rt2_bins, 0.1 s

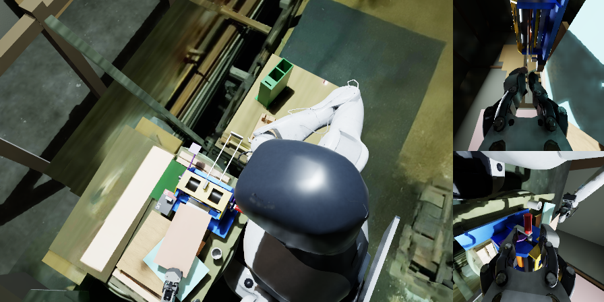R 169 -55 181, -19 76 -63, -2 64 77, 43. L 274 281 145, 29 -96 0, -2 -1 -100, 2. Camera 150 125 1337, 15 -27 -95, -87 -50 0

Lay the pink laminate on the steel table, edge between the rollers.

0 128 128 128 128 128 128 162 132 122 126 130 128 123 255
